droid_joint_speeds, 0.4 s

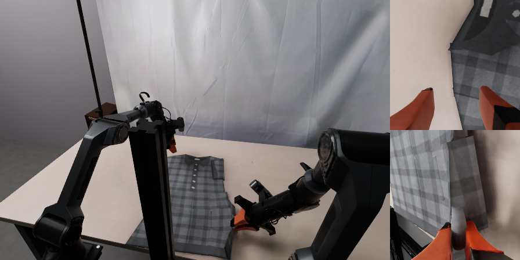R joints -1 92 -19 69 49 -61, 168 -146 53, 1 70 -71, -1 -71 -70, 12. L joints -12 140 -122 -17 65 70, 529 150 65, 20 -29 -94, -94 -32 -11, 46. Camera -272 -95 620, 86 15 -49, 17 -98 0

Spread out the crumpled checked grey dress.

[-0.08, 0.00, -0.02, -0.16, -0.06, 0.13, 0.60, 0.00, 0.01, 0.00, 0.00, 0.01, -0.04, 0.54]
